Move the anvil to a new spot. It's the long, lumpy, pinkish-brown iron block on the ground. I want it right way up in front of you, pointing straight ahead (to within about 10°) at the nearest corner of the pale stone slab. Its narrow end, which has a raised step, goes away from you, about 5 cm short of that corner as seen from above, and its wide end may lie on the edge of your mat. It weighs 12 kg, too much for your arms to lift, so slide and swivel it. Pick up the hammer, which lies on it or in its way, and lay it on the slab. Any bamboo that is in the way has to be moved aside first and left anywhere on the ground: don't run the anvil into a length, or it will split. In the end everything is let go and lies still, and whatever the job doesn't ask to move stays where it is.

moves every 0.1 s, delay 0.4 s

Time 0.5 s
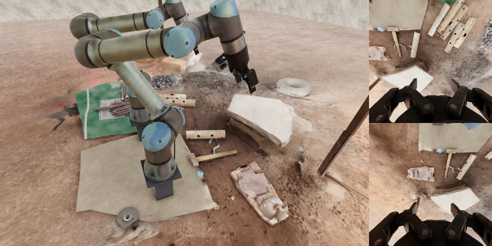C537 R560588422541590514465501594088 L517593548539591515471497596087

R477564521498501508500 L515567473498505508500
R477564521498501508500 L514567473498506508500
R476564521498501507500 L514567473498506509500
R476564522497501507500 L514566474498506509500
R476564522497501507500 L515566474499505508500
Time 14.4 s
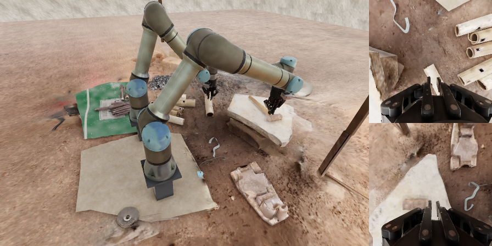C537 R627661486499600501404500474010 L546682564503599510417497555013

R467515448 L499507425496540503500
R465520450501500500500 L502509424495538499500
R465523451 L503510424493536496500
R464527453 L506513424492534494500
R465530455501500501500 L508514424492534494500
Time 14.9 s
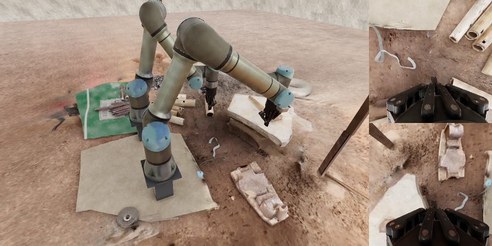C537 R612664461499600502403499474000 L543683530501600502467499595000

R464533457 L511516424493533493500
R465535458 L513517425493533493500
R464536460501500500500 L515517426493533494500
R465537460 L515516426492534494500
R464536460502500501500 L515516425492533494500
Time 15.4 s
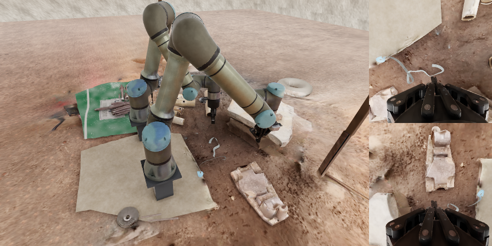C537 R596676439498600503403499474000 L546688495506599489524509597000

R464537460 L515517425492533493500
R463537460 L515517425493533493500
R464537460 L515517426493533493500
R470542469 L514521429493531494500
R476547478 L514526432493529495500
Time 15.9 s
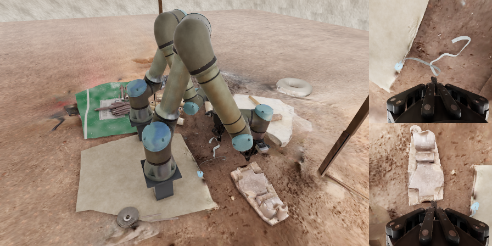C537 R580691421498600505403499474000 L553695461507596474570514570000

R486544492 L511535452496518497500
R492538498 L509540468499508499500
R497529502 L504537488
R498525501 L502531493
R499520500 L500525499
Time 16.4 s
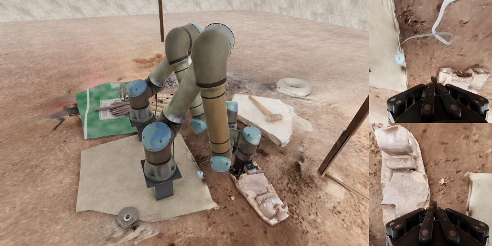C537 R567710407498600506403499474000 L559705428500592461596511527000

R499520500 L501523499
R499512500 L500514500
R499506500 L500507500
hold
hold
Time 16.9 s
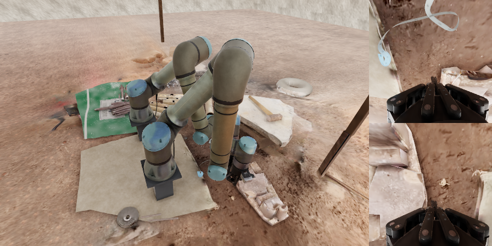C537 R566722407498600506403499474000 L561719423499592461597511524000

hold
hold
hold
hold
hold
R501504501502500500500 L502505501
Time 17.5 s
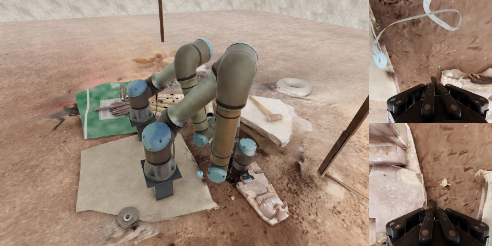C537 R566724407497600506403499474000 L561721423499592461597511524000

R504508502 L503511502
R505507502 L504509501
R503503501 L503503500
R501500501 L502499500
R502500501 L502499501
R503499501 L503498500
R503498501 L504497500
R504497500 L505495499
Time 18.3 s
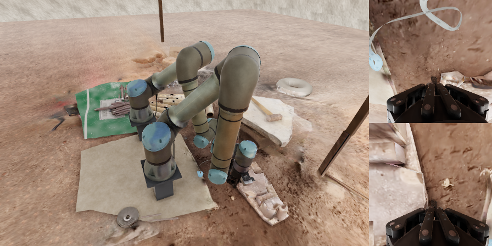C537 R567726407497600507403499474000 L562724423499592461597511524000

R505497500 L506494499
R506497500500501499500 L508493500
R507496501 L509492501499501498500
R508496502500502499500 L511493502
R508497502501502499500 L511494502500502498500
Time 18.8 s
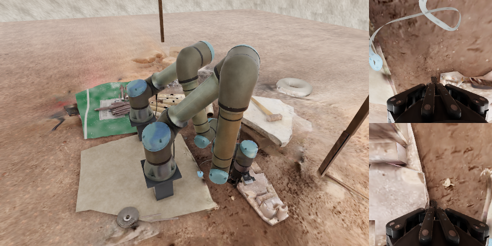C537 R567726407497600507403499474000 L562724423498592462596512523000

R509497503501503499500 L511495503500502498500
R500500500500500500500 L500500500500500500500
R500500500500500500500 L500500500
R497501497 L494502499
R498501498 L498501500
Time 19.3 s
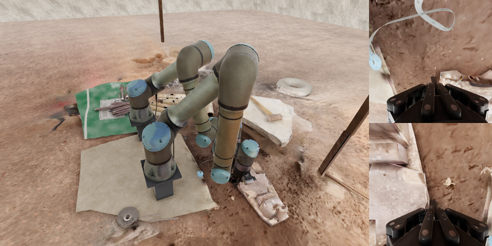C537 R568725408496600508403498477000 L564723424498592461597511522000

R496500497 L498500500
R497500499 L497500500
R497500499 L497500500
R498499499 L499499499
hold
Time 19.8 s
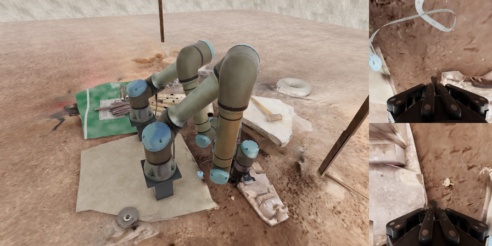C537 R567726407496600508403498477000 L564723424498592461597511522000

hold
hold
hold
hold
hold
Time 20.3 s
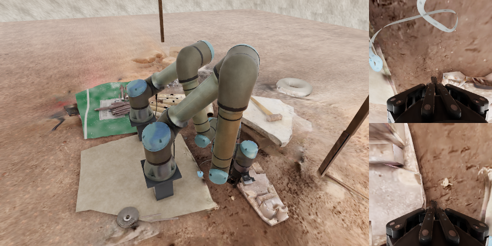C537 R567725407496600508403498477000 L563723424498592461597512522000

hold
R503502503500501499500 L502502500500502500500
R506503506 L504504500500503499500
R506503506 L504504500
R504501503 L502503501
L502502501
R501500501 L502502502
R503499501 L503501502
R504499501 L504499501
R505498501 L505497500
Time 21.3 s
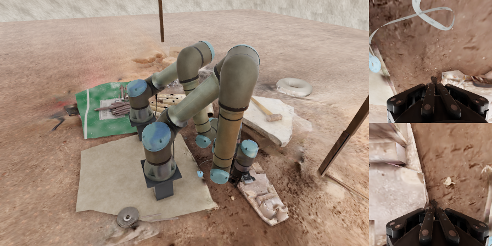C537 R568726408497600508403499478000 L564724423498592461597511520000

R505497500 L505496500
R506496501500501499500 L506496501500501500500
R508496501500502498500 L507496502500502499500
R509496502500503498500 L509496503501502498500
R509497503500503499500 L509497503501502498500
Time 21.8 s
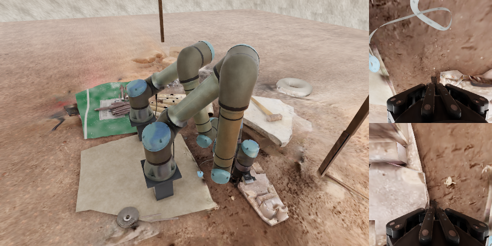C537 R569726408496600508403498478000 L565724424497592461597511520000

R500500500500500500500 L500500500500500500500
hold
R496500498 L495501496
R498502499 L498501496
R497502499 L497501497
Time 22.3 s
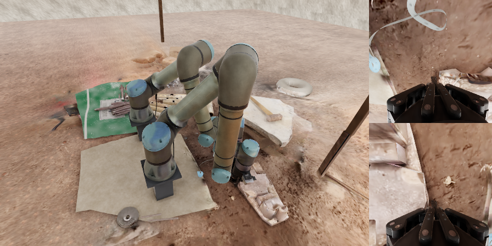C537 R569725409496600508402498480000 L566722424496592462598511517000

R498501500 L497502501
R498500500 L497502501
R498500500 L498501500
hold
hold
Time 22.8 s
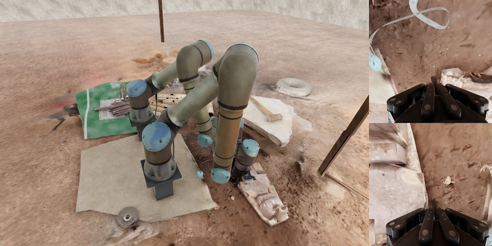C537 R568725408496600508402498479000 L565722423497592461598511518000

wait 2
R501501500 L502504502
R502503501500501499500 L503507503
R503504501 L504510504501501499500
R503505502500502499500 L504509504
R502503502 L504506503
R501502502 L503503502
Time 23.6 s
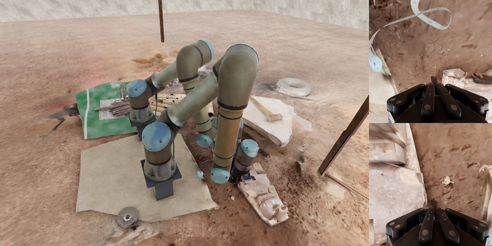C537 R568725408497600508402498479000 L564723423497592461598511518000

R501501501 L502501501
R501501501 L502501501
R502500500 L503500501
R503499501 L505499501
R504498500 L506497500
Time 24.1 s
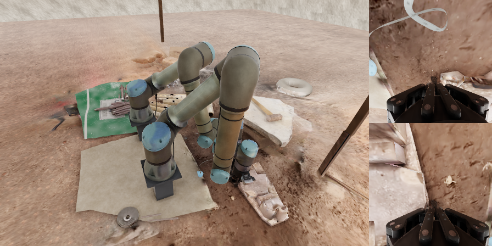C537 R569726409498600508402499481000 L565725424497592462598510517000

R505497500 L507495500
R500500500 L500500500500500500500
L500500500
L496502501
L499502500
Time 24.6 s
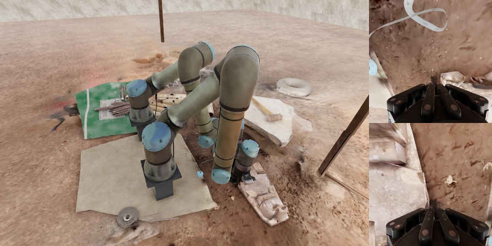C537 R569726409497600508402499481000 L565725425496593462598511517000

R499500500 L497502500
R498500500 L497501500
R497500500 L497501500
R498500499 L498501500
hold
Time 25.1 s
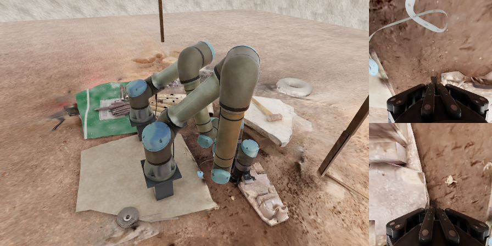C537 R569726409498600508402500481000 L565725425496592462598511517000

hold
hold
hold
R501500501500500501500 L502500500500500499500
R501500502 L504499500501499498500
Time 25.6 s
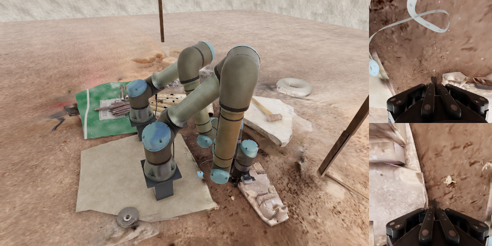C537 R569726409498600508402499481000 L564725425496593462598511517000

R502500502 L505499501
R503499500 L503500501
R503499500 L503499501
R503499500 L503499500
R502499500 L503499500
R502499499 L503500500
L502500501
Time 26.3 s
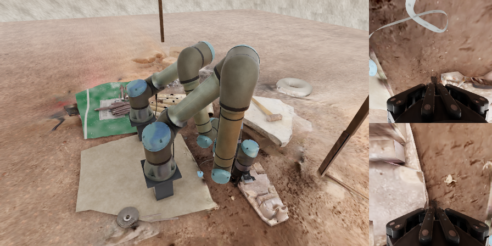C537 R569726409497600508402498481000 L565725425498593463598509518000

L502500501
L502500501
L502500500
L502500500
L502500501
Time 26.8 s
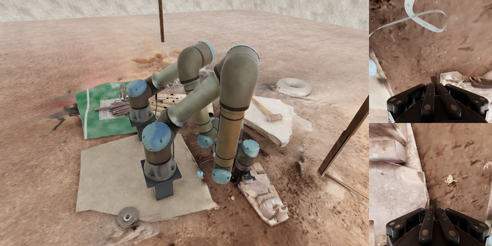C537 R569726409497600508402498481000 L566725425498593463598509517000

L502500501
L502500501
L502500500
L502500500
L502500501
L502500501
L502500501
R502500500 L502499500
R502499500 L502499500
R503499500 L503498500
R503498500 L503498500
R503498500 L503498500
R503498500 L503498500
R503499500 L503498500
R503499500 L503498500
R503499500 L503498500
R503499500 L503498500
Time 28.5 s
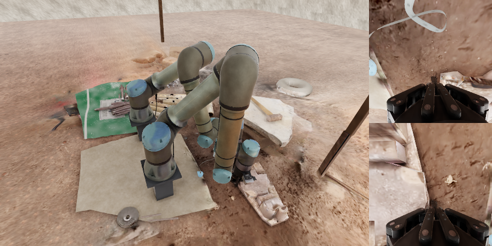C537 R569726409496600508402498481000 L566725425498593463598510517000

R503499500 L503498500
R503499500 L503498500
R503499500 L503498500
R503499500 L503498500
R503499500 L503498500
R503499500 L503498500
R503499500 L503498500
R504499500 L503497500
R504498500 L504497500
R504498500 L504497500
R505498500 L504497500
R505498500 L504497500
R505498500 L504497500
R504498500 L504498500
R504499500 L503498500
R504499500 L503498500
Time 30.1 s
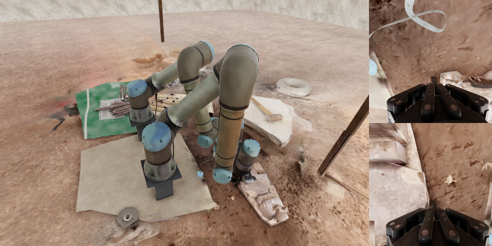C537 R569726409496600508402497481000 L566724425497593463598510517000

R504499500 L503498500
R504499500 L503498500
R504499500 L503498500
R504499500 L503498500
R504499500 L503498500
R504499500 L503498500
R504499500 L503498500
R504499500 L503498500
R504499500 L503498500
R504498500 L503497500
R505498500 L504497499
R505498500 L504497499
R505498500 L503498499
R504498500 L502498500
R504498500 L502498500
R504499500 L502498500
R504499500 L502499500
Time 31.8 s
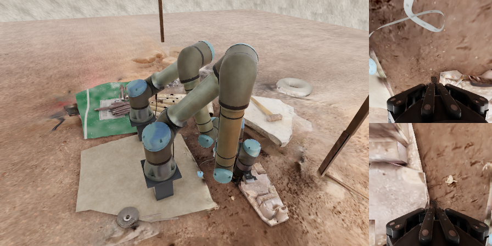C537 R570726409496600508402497481000 L567724425498593463598510517000

R504499500 L502499500
R504499500 L502499500
R504499500 L502499500
R504499500 L502499500
R504499500 L502499500
R504499500 L502499500
R504499500 L502499500
R504499500 L502499500
R504499500501501499500 L502499500500501500500
R504499500501502499500 L503499501500502500500
R505498501 L504499501
R505498501500502499500 L504499501500502499500
R505498501 L505499501
R500500500500500500500 L500500500500500500500
L500500500
R495501497 L498500501
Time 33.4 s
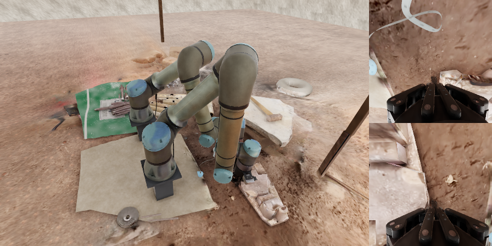C537 R570725409496600509402498483000 L567724425497593463598510515000

R495501498 L493501499
R494501498 L492501498
R496501501 L493501498
R495501501 L497501500
R496501501 L497501500
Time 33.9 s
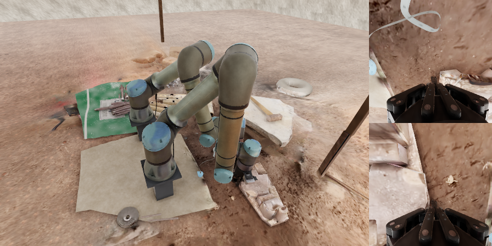C537 R570725409496600509401498483000 L567723425497593463598509515000

R497501501 L498501500
R498501500 L498501500
R497501500
R497501500
R498501501
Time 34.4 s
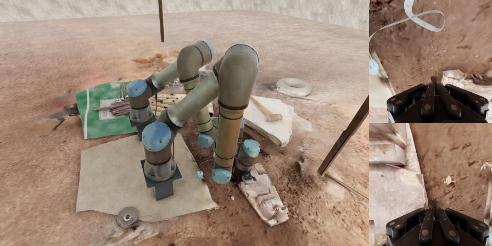C537 R569725409497600509401498483000 L566723424497593463598509515000

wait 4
R502503502500501499500 L502504502
R504505504500502498500 L504509504500501499500
R504504504 L504509504
R503502502 L503505502
L502500500
